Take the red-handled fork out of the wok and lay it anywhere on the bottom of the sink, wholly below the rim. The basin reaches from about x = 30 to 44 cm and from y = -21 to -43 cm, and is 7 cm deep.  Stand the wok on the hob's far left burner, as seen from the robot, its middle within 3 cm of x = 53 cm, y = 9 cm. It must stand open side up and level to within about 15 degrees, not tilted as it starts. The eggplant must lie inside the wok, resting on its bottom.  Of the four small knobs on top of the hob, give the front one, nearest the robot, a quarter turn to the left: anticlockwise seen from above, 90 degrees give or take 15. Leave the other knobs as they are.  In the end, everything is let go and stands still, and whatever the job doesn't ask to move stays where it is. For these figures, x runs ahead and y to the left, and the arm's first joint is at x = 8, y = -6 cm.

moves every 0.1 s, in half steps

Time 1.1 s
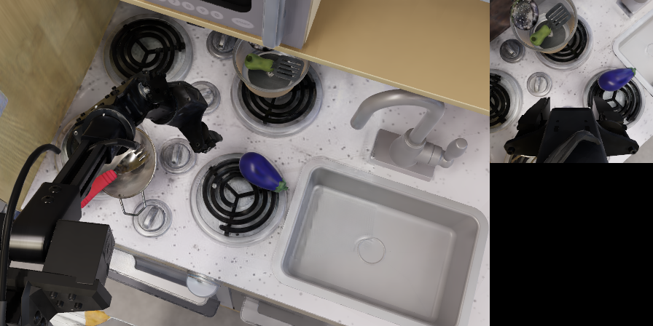C572 R488682323540589521449502586056

R478498488495498507490
R451496474492494513490
R423490460487492520494
R399486450484488526500
R385484447481486527500
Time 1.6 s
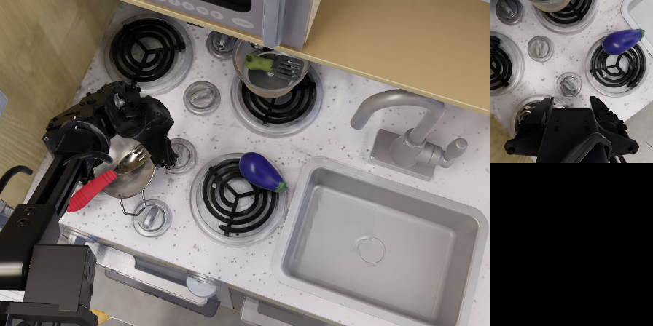C572 R472682315523597513447501585047

R383484443481486529500
R389490444483484528500
R397498445484484526500
R426526458488488514500
R452546470493492505500
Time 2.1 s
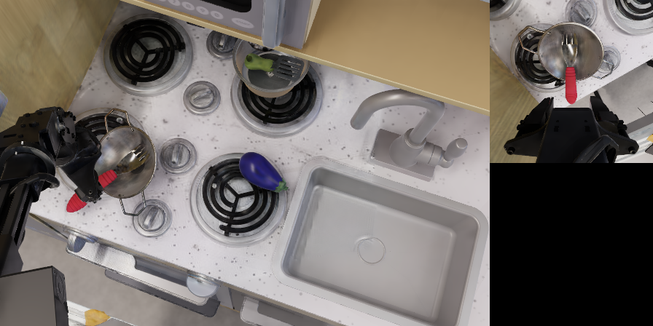C572 R450681304502600502440499580047

R475550482
R488546488
R495528491
R497512491
R497504493
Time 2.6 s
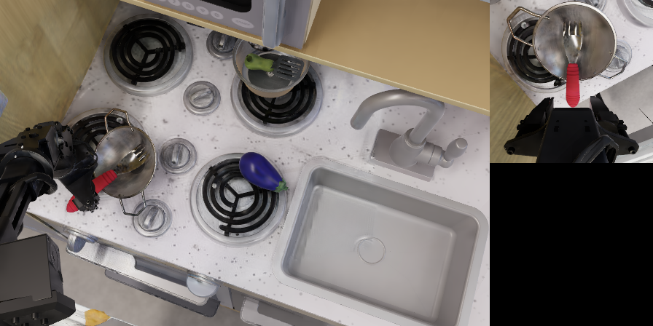C572 R447689303501600502439499579047

R497502493
R499502496
hold
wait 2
R502522498
R502542500
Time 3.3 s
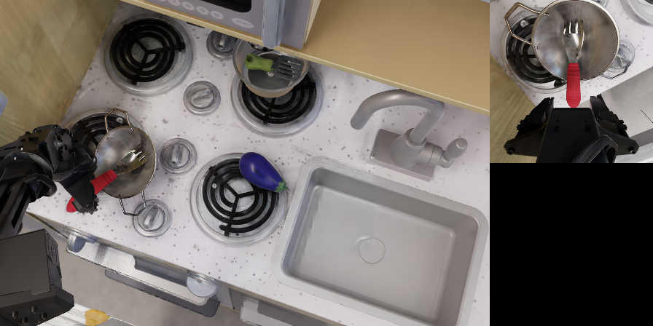C572 R447690303500600503439498579047

R503546496
R503540496
R503522496
R503508496
hold
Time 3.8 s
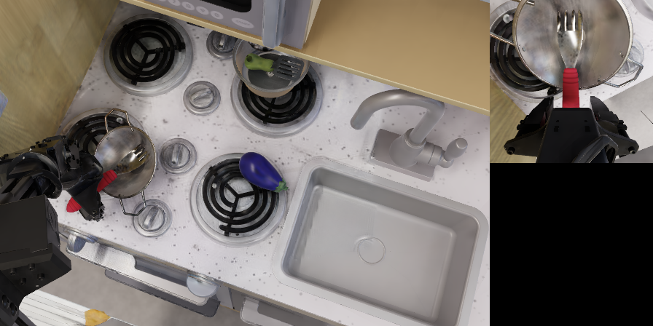C572 R447698302501600502439499579047

hold
hold
R502500502502500500460
R502500502502500500460
R500500500500500500467
R500500500500500500479
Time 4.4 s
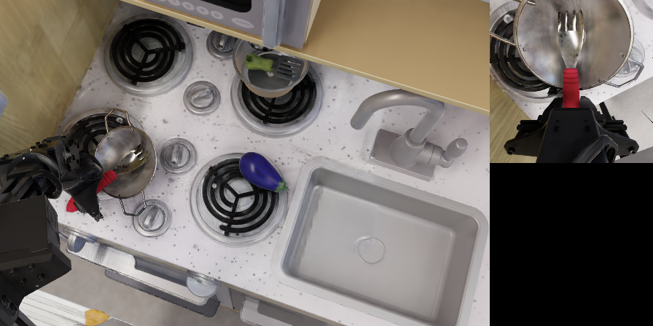C572 R447698302501600502439499579023

R500498500500500500479
R500500500500500500479
R500472500
R500444500
R514412498
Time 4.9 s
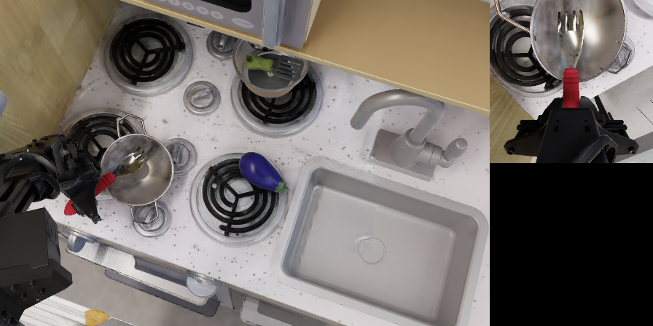C572 R448693300501600498439503579023

R528388504504502501490
R575422502506516501490
R616464498508530503490
R640492486502540502490
R643502480499542504490
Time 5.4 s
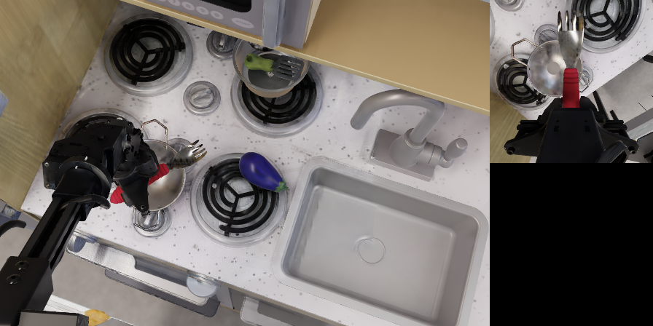C572 R469681300499600501452499588023

R641506478499540504490
R641508478497540504490
R641508478497540504490
R641510478497540504490
R641510478497540504490
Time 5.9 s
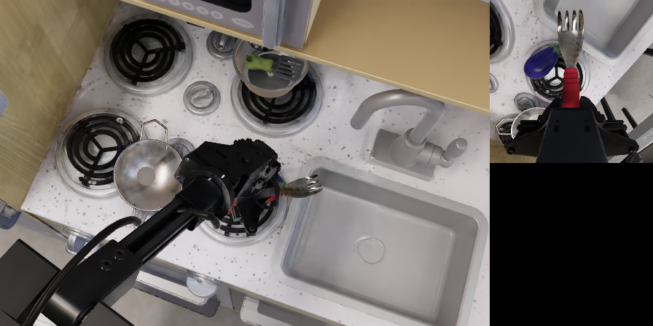C572 R502682295497600501481498598023

R641508478499540504490
R637520477499538504490
R634532475497536506490
R601572477497524506490
R574606483500514502490
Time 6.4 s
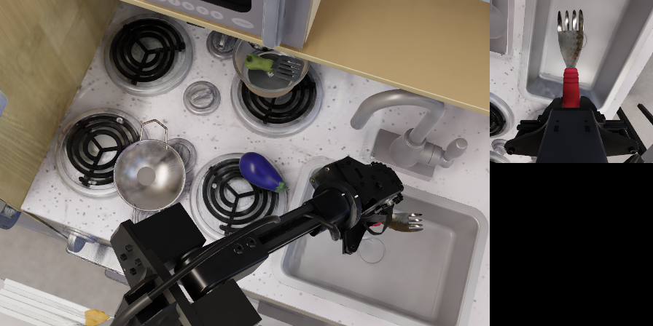C572 R531691291494600501507499600023

R534618489
R511616496
R500596498
R500582500
R502558500
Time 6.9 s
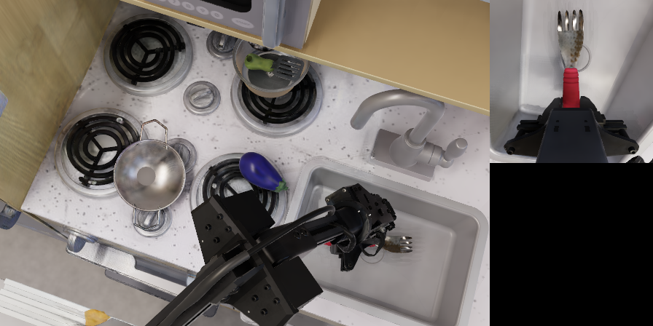C572 R534716290493600501509500600023

R504542501
R504520503
R506506503
R506500503
R506500503
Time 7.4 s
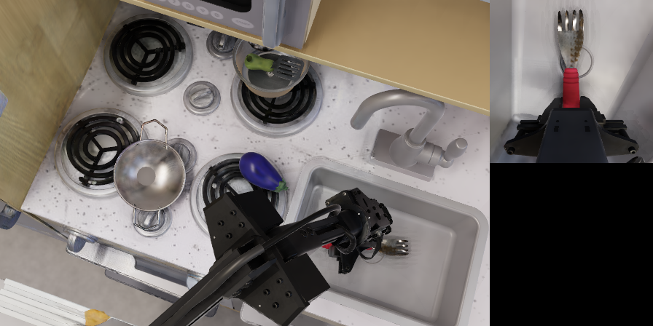C572 R534720290493600501509500600023

R504500503
R504498503
R504498503
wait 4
R500500500500500500535
R500500500500500500535
R500472500500500500528
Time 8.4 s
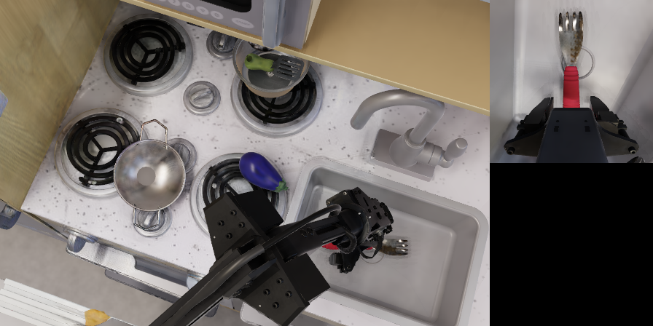C572 R534719290493600501509500600047

R500444500500500500509
R498410498
R500376498
R498362498503474494500
R496360497505448493500
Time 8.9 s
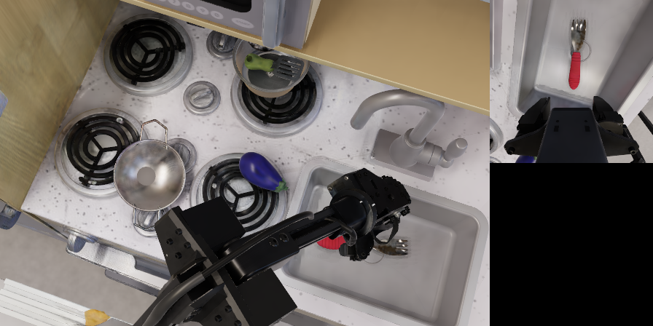C572 R534695291494600502496497600056

R451390500507436491500
R408420504508432489500
R373456506507428491500
R364474517510424489500
R360486514509420491500
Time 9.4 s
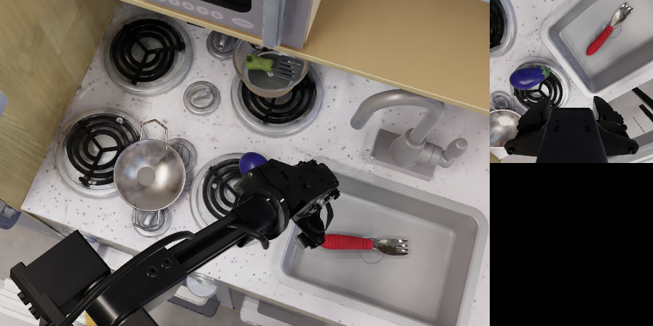C572 R514682291499600506444494582056

R362490513510418489500
R364494513514412490500
R366496513516406490500
R375500511516408488500
R379500507516412490500
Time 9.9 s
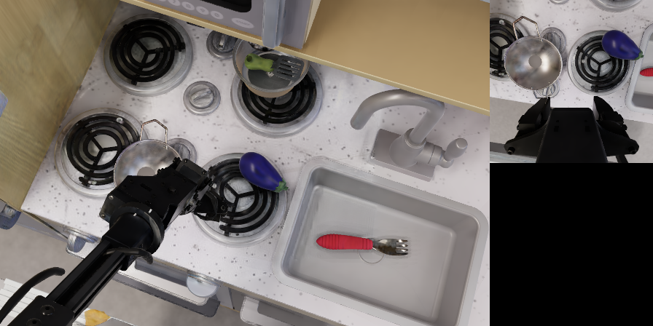C572 R480681295499598519401497512056

R400512506511430494500
R420524510509446493500
R450536506503470496500
R473542502498488500500
R490530496
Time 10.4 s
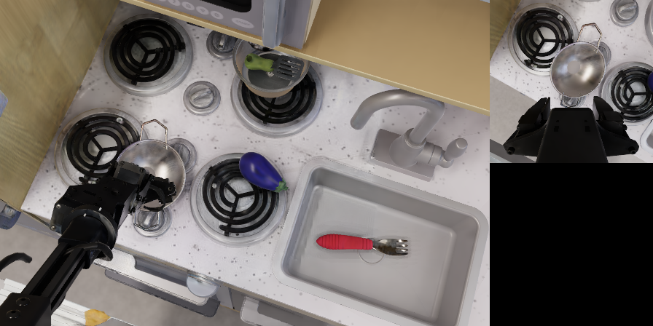C572 R467686299497596527402502481056

R495514491
R495504493
R497504493
R497504493
R497504493
R497502495
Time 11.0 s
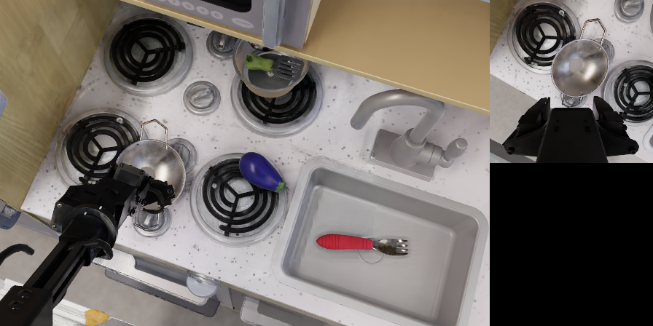C572 R467687298496596526402501481056

hold
hold
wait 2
R508494526491506509500
R516486555483512520500
R526478589475518528500
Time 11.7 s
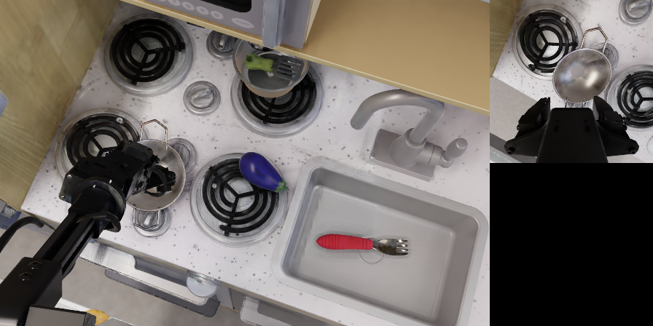C572 R466686302490598519402493482056

R536474603471522532500
R535486601475520528500
R526500589478518523500
R513520557486512512500
R503534533497504504500
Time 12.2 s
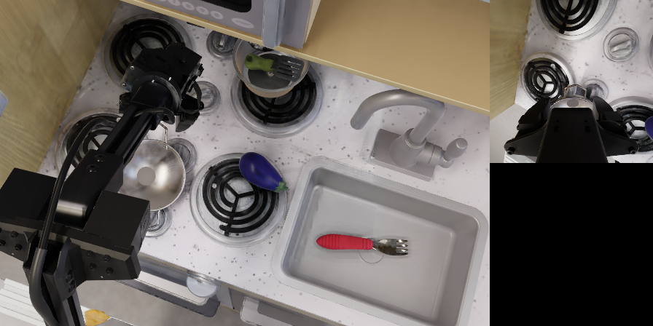C572 R471685323470595502405470498056

R500522514
R501508506
R503496507
R503496505
R503496505
R503496505
R501496506
R501498504
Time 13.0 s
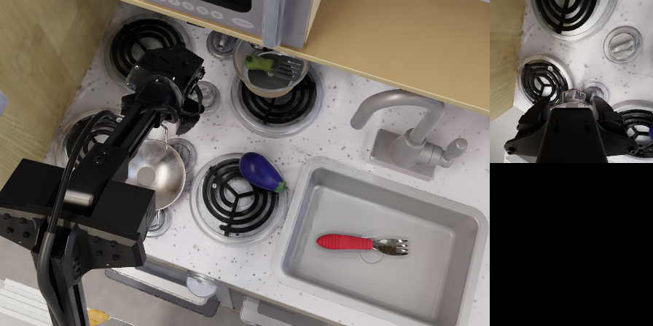C572 R471687324470595501405470499056

hold
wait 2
R494518497
R489540492502502502500
R487544490
R488542484
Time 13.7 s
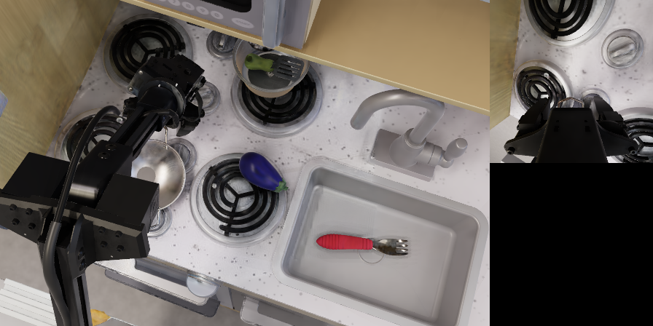C572 R471692325469595506405469501056

R492526489
R493512491
R495506495
R497504495
R497504493
R497504495
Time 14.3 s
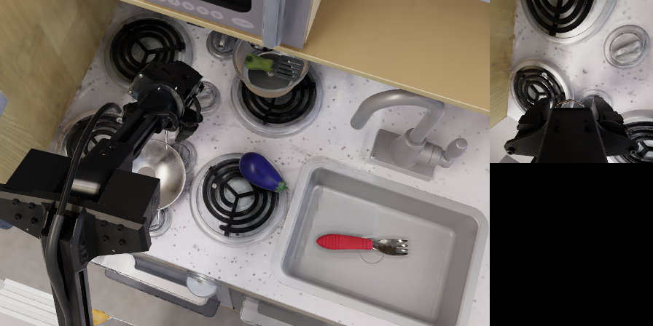C572 R470694324469595505405469501056

hold
hold
hold
hold
R500500500502500500460
R500500500502500500460
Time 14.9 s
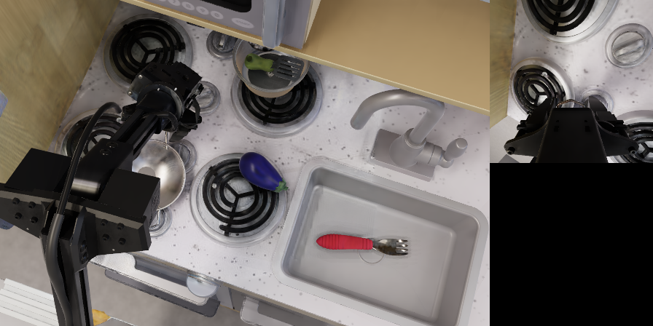C572 R470694324469595504405469501043

R500500500500500500460
R500500500500500500464
R500500500500500500464
R500500500500500500464
R502472500
R502444500
R508448499486530498490
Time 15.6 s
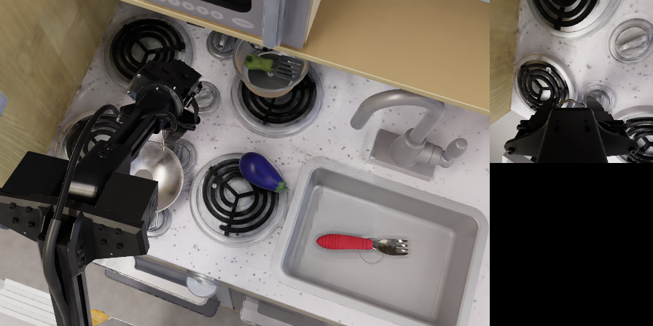C572 R469691322468595501405468506037

R516460501473562494490
R519472505468572495490
R523478510468576495490
R522486514477580494490
R524494514483584495490
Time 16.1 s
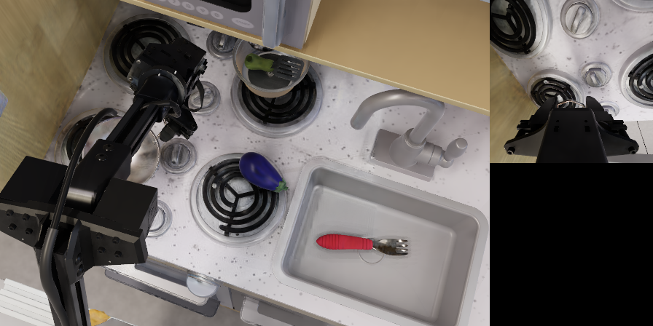C572 R472686324470595496431481570037

R522496516485584496490
R520498517485584494490
R513498520487584494490
R511498520487584494490
R506498527488586496490
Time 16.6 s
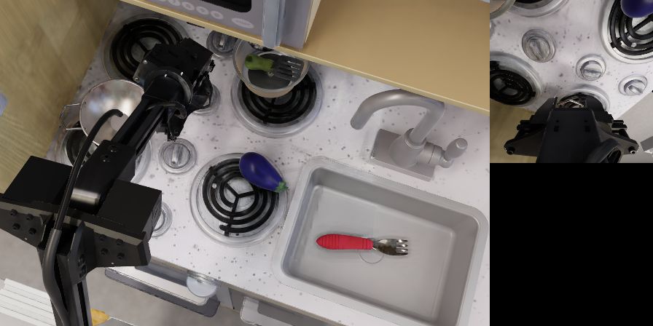C572 R475686327474597503502498600037

R501498531492584497490
R496498538498582498490
R488500541500582498490
R479502543502582500490
R479502543502582498490
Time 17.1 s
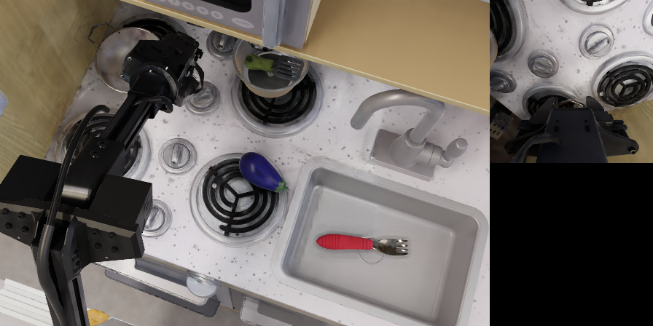C572 R474686336483597517574501567037

R480504539502578498490
R482506538502572498490
R483522530502546498490
R486534526502522498490
R492536515500510498490
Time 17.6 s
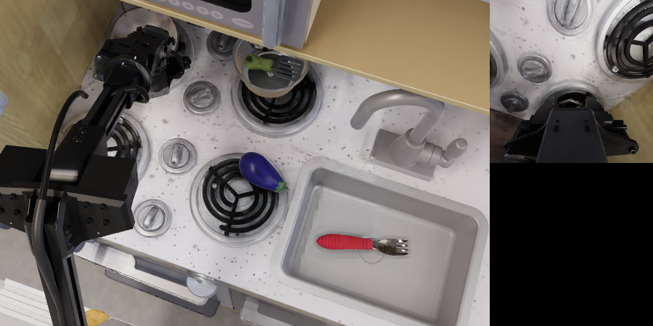C572 R470692343492597523596501527037

R499532508
R501516504
R501504504
R501500504
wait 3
R501498504
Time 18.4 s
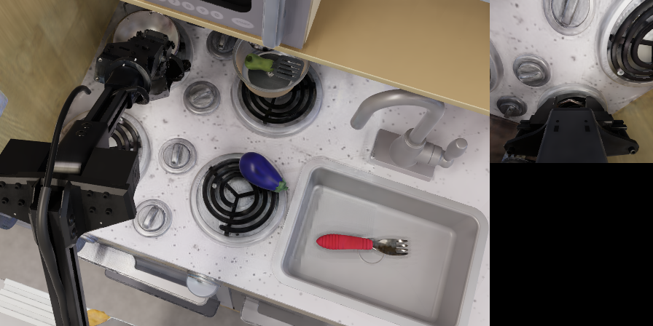C572 R470695343493597523596500527037

hold
hold
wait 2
R500500500500500500520
R500500498500500500520
R501472492500500500518
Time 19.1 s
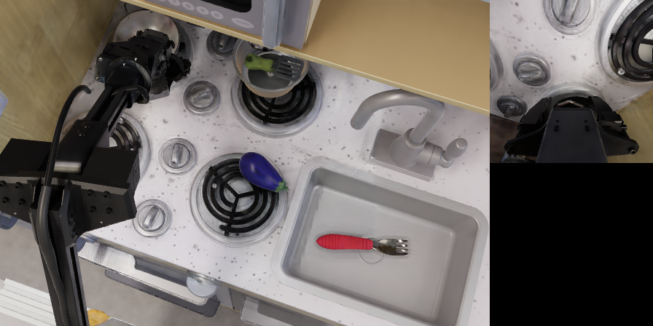C572 R470695344494597524596500527054

R502446486
R515442470501472494500
R530436462508444489500
R537462457507420483500
R548482455507408479500
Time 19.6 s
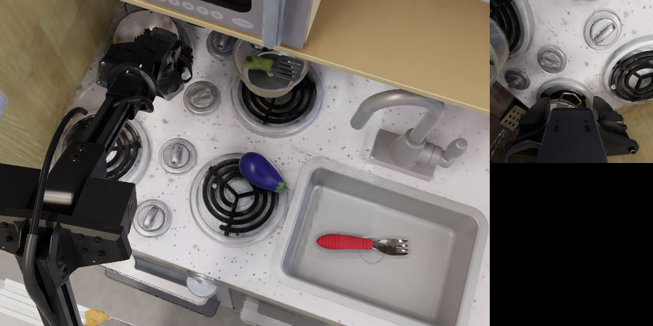C572 R473685339494597525578489562056

R548492455507402479500
R548494455507402479500
R548492455507402479500
R546492455507402479500
R545492457509402479500
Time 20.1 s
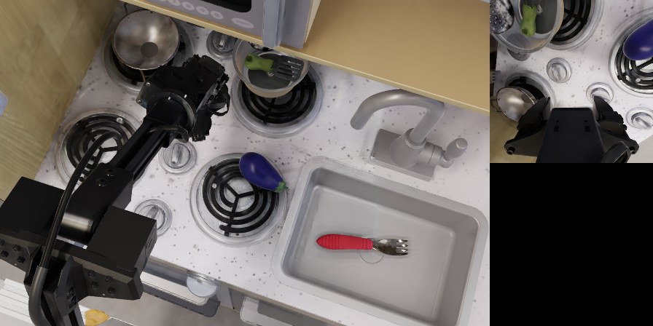C572 R485684328491597525479474594056

R544492454509402479500
R544492454515404480500
R543492456521404481500
R543492456523404481500
R543494456523404481500
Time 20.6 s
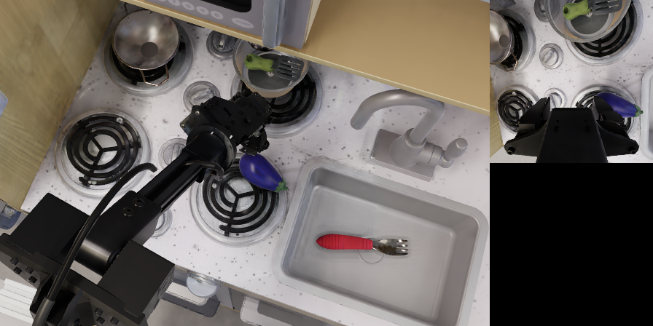C572 R494683319487595530411475539056

R543494456523404481500
R543492456523404481500
R539494456521410483500
R539494460521414485500
R534502467518430489500
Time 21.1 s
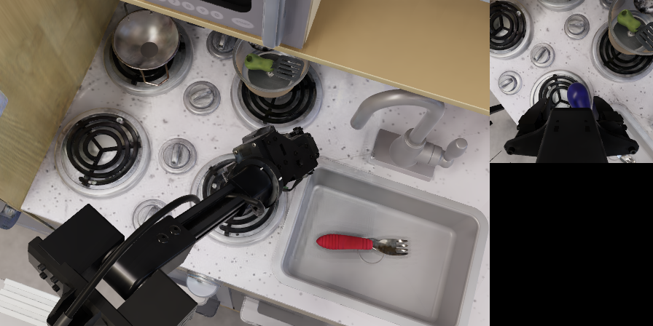C572 R504682308475592530418496443056

R530512474514446490500
R516522490509472495500
R498538500
R494526501
R496510499
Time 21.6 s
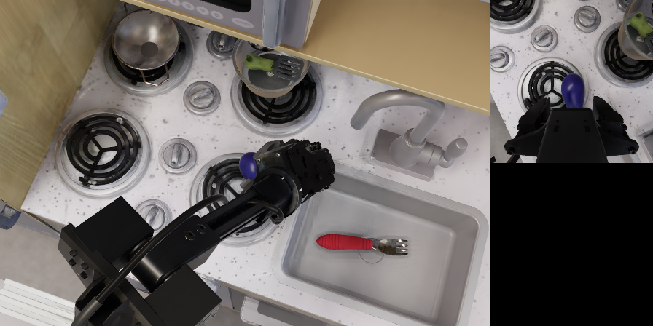C572 R507687307473591530429502430056

hold
hold
R493514503
R489530508
R487540508
R481544507
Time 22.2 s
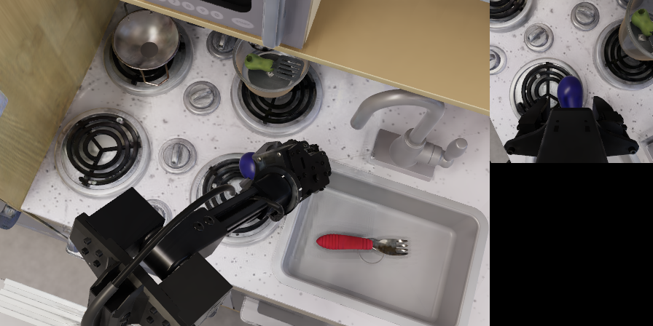C572 R506692309474591532428504431056

R483536505
R487528504
R489516502
R494506501
R496500499
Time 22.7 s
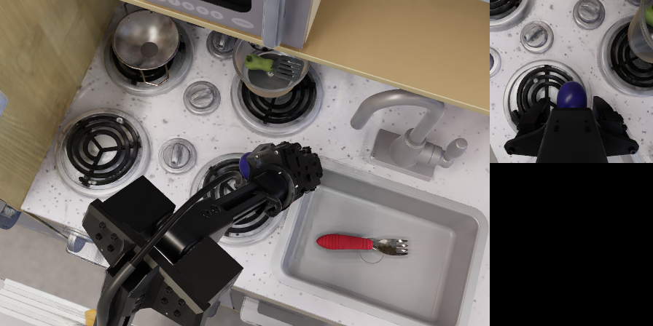C572 R505696310473591531428503430056

hold
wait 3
R498500500500500500460
R498500500500500500460
R498500500500500500460
R500500500500500500465
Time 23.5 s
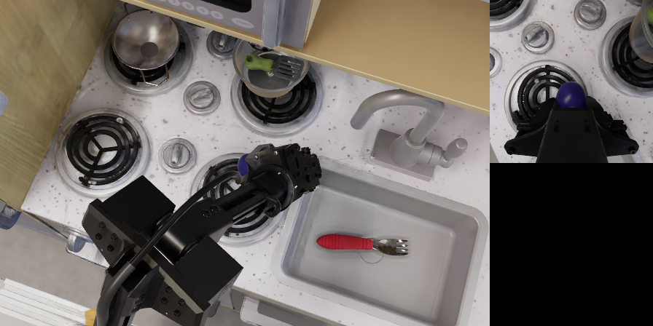C572 R505696310473591531428502430036

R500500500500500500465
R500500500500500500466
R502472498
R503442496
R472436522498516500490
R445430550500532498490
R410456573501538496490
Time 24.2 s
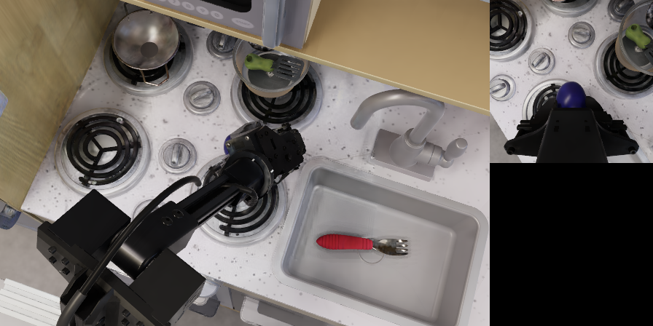C572 R498686315477591534417499445035

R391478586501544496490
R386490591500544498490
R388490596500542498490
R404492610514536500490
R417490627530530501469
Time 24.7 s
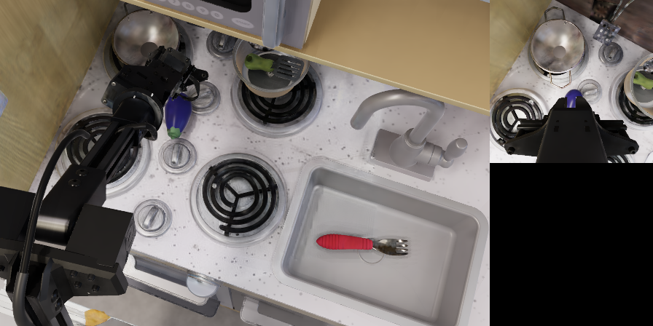C572 R476682336493590544402501483012

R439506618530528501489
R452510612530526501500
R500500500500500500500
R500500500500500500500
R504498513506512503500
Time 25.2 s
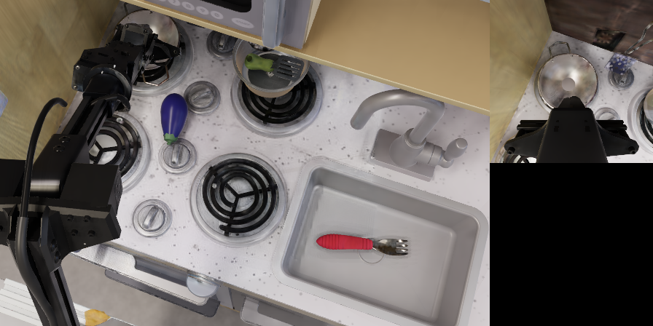C572 R468685350500584554400501498000

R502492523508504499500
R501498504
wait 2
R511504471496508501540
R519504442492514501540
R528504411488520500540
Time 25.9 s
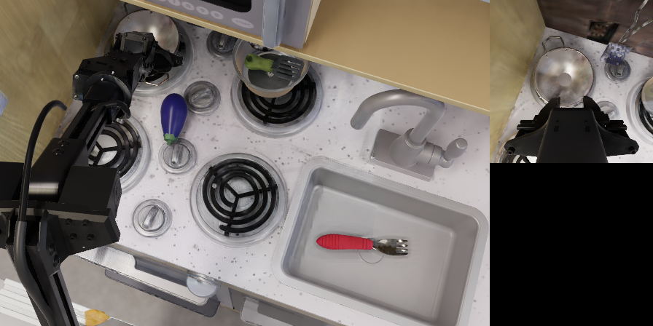C572 R469686346503585553400501505037

R534494400490522500526
R534510412494518501513
R532530428496516501505
R521540459496510501500
R511540483
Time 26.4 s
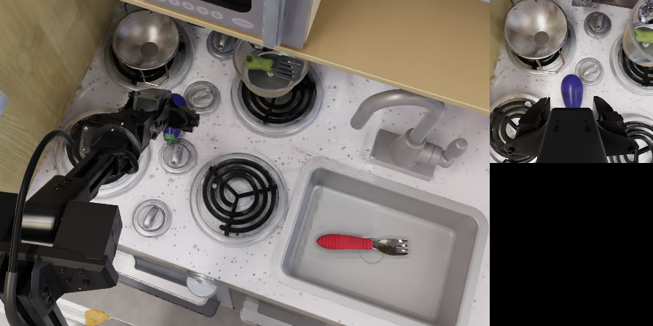C572 R475691329509588548401501516056

R506524499
R505514497
R505502497
R504500499
R504500499
R504498499
R504500499
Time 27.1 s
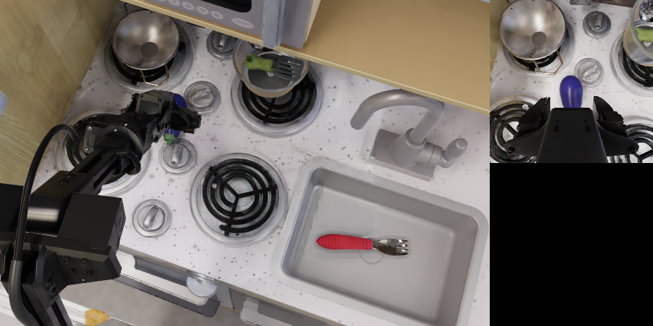C572 R475693330509587549401501517056

hold
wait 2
R503512509
R503526517
R505538519
R504536523
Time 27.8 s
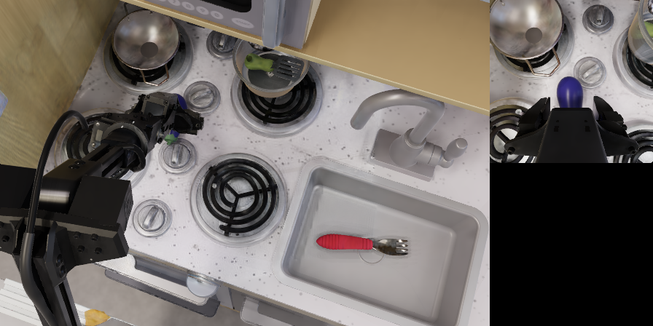C572 R476698332509587548402501518056

R505528519
R504522515
R503512509
R501504506
R501500504
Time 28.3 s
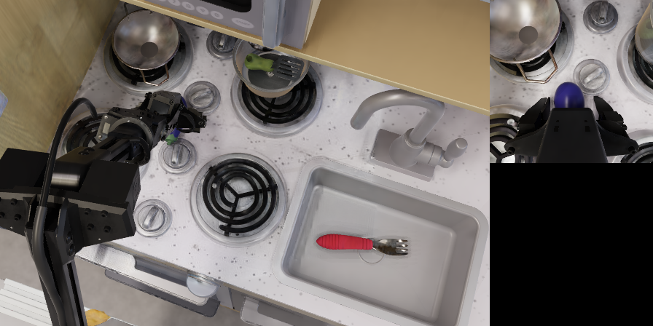C572 R477701333509588548402501518056

R501500504
R501500504
R501500504
R499500504
hold
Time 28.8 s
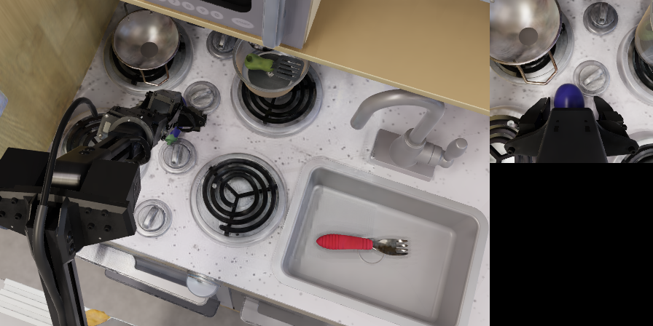C572 R477702334509587548402501518056

hold
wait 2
R500500500500500500460
R500498500500500500460
R500500500500500500460
R500500502500500500465
